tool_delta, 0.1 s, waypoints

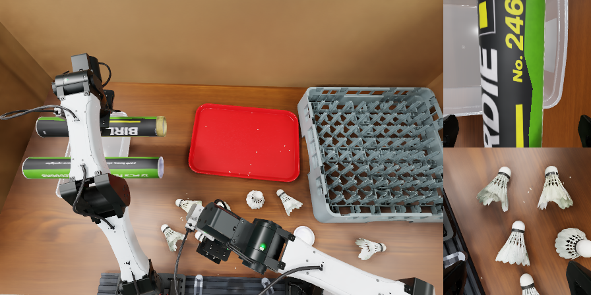R -24 697 68, -45 88 16, 43 6 90, 74. L -359 683 402, -28 94 20, -1 -21 98, 89. Camera 891, 1 91 41, 100 -1 0

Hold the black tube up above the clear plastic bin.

R473494530495497505499 L503500500499500502499
